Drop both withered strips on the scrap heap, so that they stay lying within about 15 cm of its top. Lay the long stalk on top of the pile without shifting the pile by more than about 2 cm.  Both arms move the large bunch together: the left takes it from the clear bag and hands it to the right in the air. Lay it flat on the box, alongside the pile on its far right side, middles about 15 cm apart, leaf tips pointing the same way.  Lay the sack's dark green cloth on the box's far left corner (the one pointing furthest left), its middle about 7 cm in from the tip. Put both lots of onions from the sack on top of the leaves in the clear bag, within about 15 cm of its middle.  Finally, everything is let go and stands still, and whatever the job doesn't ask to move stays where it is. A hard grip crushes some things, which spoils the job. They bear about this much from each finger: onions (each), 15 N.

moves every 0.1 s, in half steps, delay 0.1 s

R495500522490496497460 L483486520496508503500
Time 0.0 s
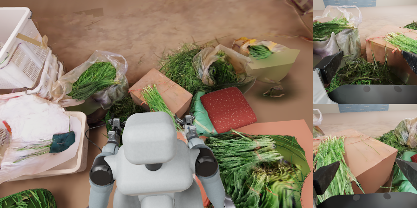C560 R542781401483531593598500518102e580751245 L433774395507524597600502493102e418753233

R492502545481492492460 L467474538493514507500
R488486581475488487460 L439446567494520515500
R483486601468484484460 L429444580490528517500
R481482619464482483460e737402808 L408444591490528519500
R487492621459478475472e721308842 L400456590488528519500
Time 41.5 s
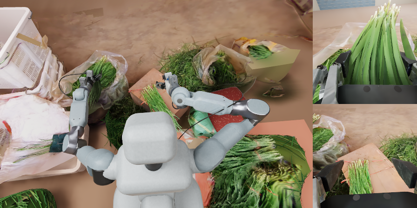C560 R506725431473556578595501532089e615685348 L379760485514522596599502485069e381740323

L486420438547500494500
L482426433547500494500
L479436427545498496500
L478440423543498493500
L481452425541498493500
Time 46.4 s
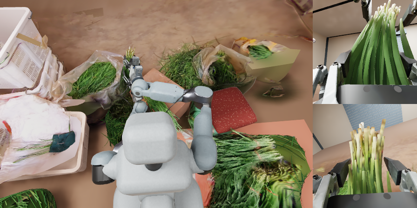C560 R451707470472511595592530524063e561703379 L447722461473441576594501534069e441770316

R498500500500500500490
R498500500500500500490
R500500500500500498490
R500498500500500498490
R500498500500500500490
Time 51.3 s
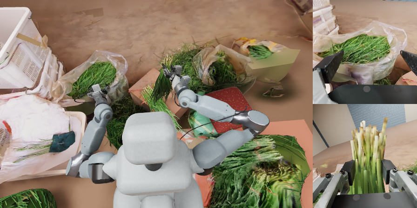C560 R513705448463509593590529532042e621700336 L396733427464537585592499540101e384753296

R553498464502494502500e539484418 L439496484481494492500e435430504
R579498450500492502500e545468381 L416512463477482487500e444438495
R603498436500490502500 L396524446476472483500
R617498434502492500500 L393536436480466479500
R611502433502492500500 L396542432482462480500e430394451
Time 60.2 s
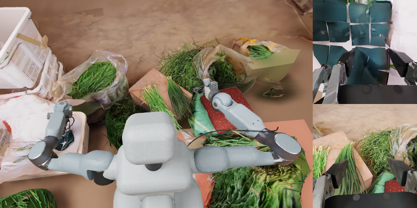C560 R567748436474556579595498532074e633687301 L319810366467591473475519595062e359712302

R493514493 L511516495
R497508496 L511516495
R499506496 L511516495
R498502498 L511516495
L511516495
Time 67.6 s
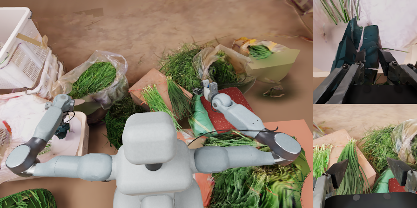C560 R566750435473557577595501532074e633687301 L329774374454589493499507600024e354689293

L559472560502534502490
L578464572500544502490
L588458584500550502490
L588456586499550504490
L588456588501550504490
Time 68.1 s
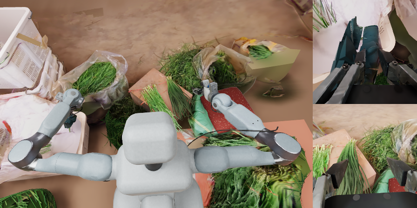C560 R566750435473557577595501532074e633687301 L345766391453588509533508594024e355688298

L590458588501552504490
L590466588501552504490
L590476588502550502490
L590492588500550502490
L587502590499550504490
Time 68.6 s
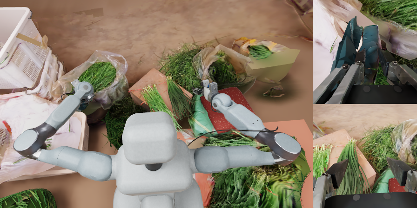C560 R566750435473557577595501532074e633687301 L369758414460586532572508569024e358686311

L585512589501550504490
L584516587501550504490
L582520585499550504490
L582520587499548504490
L580520587498548504490
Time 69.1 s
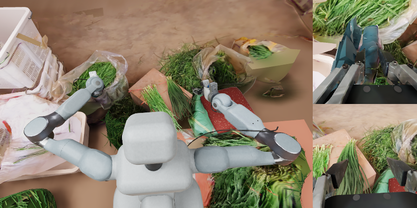C560 R566750435473557577595501532074e633687301 L393759439477584550596510528024e363685325

L582520587498548502490
L560516568500536502490
L538514549500526502490
L533514542500522502490
L531508544499522504490
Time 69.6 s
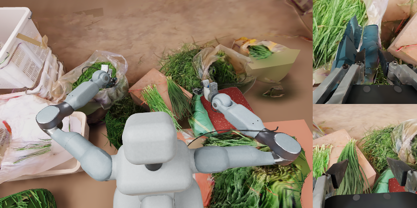C560 R566750435473557577595501532074e633687301 L412763458495583555599511491024e371684339

L535510545499524504490e537464539
L531508544501524504490
L529508544501522504490
L533510544499522504490
L546530550501534508490e560480552
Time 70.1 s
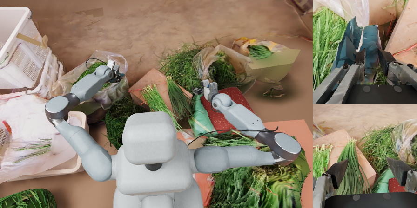C560 R566750435473557577595501532074e633687301 L423764470506583556594514469024e381678349

L551550555502542512490e573484558
L533568539504542519490
L523574527507538521490
L520580503507524521490
L532574486508512519490
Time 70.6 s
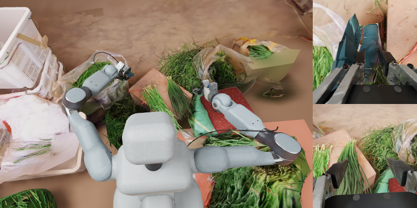C560 R566750435473557577595501532074e633687301 L436779480514581557573530438023e395679360

L540566471508506517490
L547566462508502515490
L548558456508502513490
L550550452506502513490e517510510
L548538454507502509490e519504510
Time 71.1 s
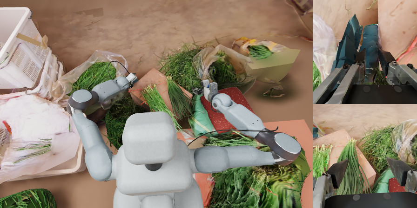C560 R566750435473557577595501532074e633687301 L444791474504577564567545441023e398684363

L548534456505502509490
L540528457503500506490
L544526455
L540520459500502502490
L537516460
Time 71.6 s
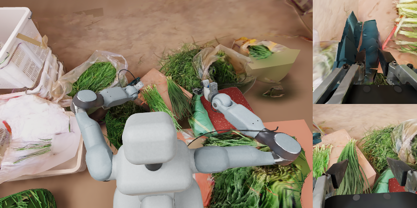C560 R566750435473557577595501532074e633687301 L454797465500574568564552443023e402686365

L526512473e513496506
L510510487e511494505
L505506495
L505506493
L505506493
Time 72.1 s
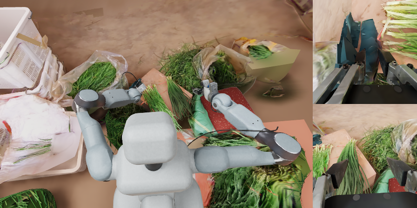C560 R566750435473557577595501532074e633687301 L458798462500573568563553443023e403686365

L505506493
L505506495
L505504495
L502504496
L502504496
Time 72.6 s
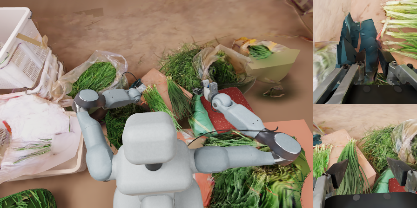C560 R566750435473557577595501532074e633687301 L458798462500574568563553443023e403686365

L502502496
L502502496
hold
hold
hold
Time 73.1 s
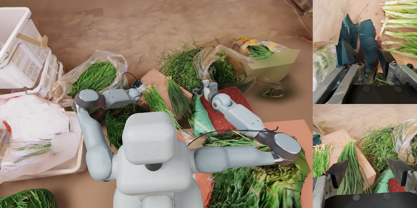C560 R566750435473557577595501532074e633687301 L459798461500574567563552442018e403686365

L493498505502498502488
L491498505502498502489
L493498505502500502489
L494498503502500500489
L496498503
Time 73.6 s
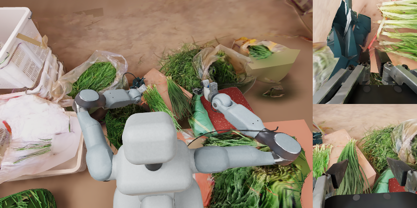C560 R566750435473557577595501532074e633687301 L459799461500574568563552442012e404686366

L496500501
hold
hold
hold
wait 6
L501496494493500493490
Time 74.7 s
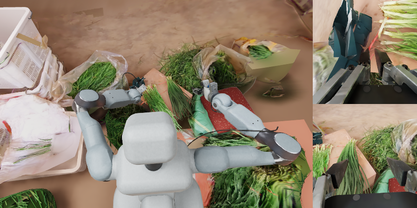C560 R566750435473557577595501532074e633687301 L458798461500573568563553443012e403686365

L504492486488500486490
L503484480481498477490
L508488471474500470490
L506490470472498470490e474474483
L506494470474498470490e480480485
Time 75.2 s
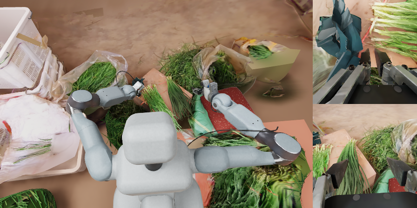C560 R566750435473557577595501532074e633687301 L460798455515583554570529435011e397683362

L503496478481500477490
L496498483484498484490
L501498490491500491490
hold
hold
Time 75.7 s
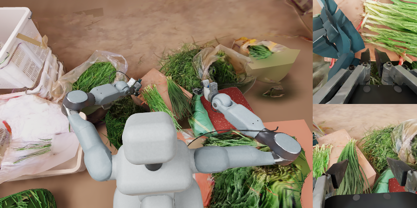C560 R566750435473557577595501532074e633687301 L461797451528586542574509433011e394681359

hold
hold
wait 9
L498510504
L493518507
L493516505500500502516
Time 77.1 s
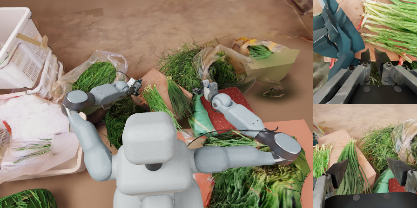C560 R566750435473557577595501532074e633687301 L460798451529586542574508433011e394681360

L498510502500500502516
L502504500500500500512
L498500504
L498500504
L497500506
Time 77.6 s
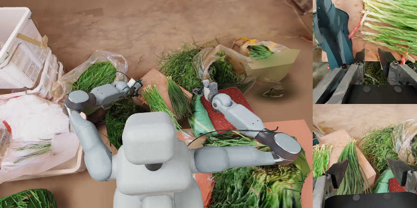C560 R566750435473557577595501532074e633687301 L460799451528587541573508432025e394682360

L498500504
L493480495
L488460484
L484446482
L489446478
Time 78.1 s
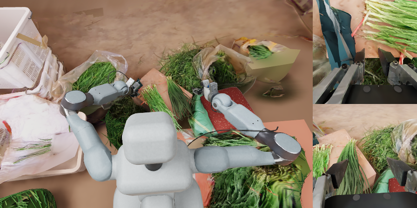C560 R566750435473557577595501532074e633687301 L458793449528586542574508433025e391678357

L489448478
L489450478e485452478
L494470487e495464489
L499488496
hold
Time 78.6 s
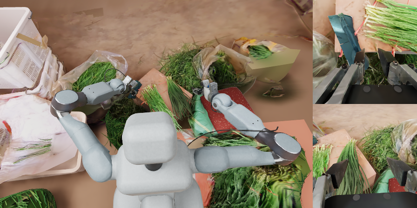C560 R566750435473557577595501532074e633687301 L456785445528586542574508433025e387671353

hold
hold
hold
hold
hold
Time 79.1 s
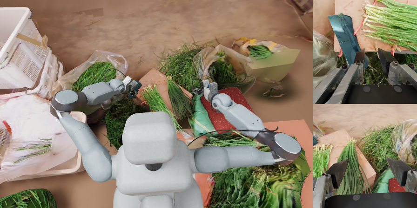C560 R566750435473557577595501532074e633687301 L456784445528586542574508433025e387670352

hold
L480480499500494498500
L460460499501488496500
L434450508502484496500
L426452513502484496500
L404472526501480494500e472486466
L391488537501478492500e479496475
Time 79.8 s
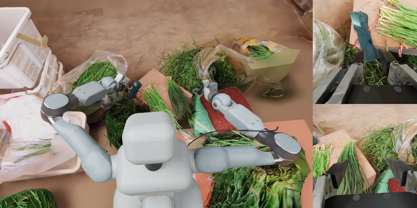C560 R566750435473557577595501532074e633687301 L442775446526585546581506442025e380667345

L398498538502480496500
L420498530502484498500
L464500516500492498500
L485504504
L500504500
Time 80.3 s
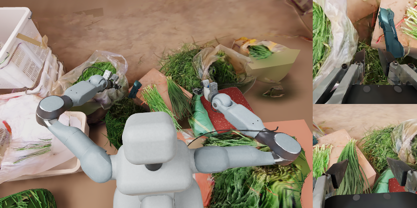C560 R566750435473557577595501532074e633687301 L424774453523584550588504453025e377667342

hold
hold
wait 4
L517514480498496500505
L533530460494492499505
L554546436490490499500
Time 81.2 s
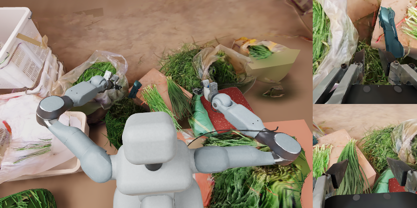C560 R566750435473557577595501532074e633687301 L427777450521585549590503456029e377668342

L559550429490488501500
L564554427492490499500
L563558431492490499500
L546564453492492499500e519518527
L533562478e523524529
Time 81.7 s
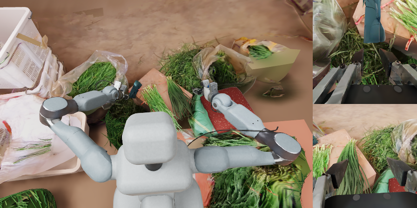C560 R566750435473557577595501532074e633687301 L439789436516588545594500466030e378672344

L510564499
L501568508
L502548518
L501530524
L504510531
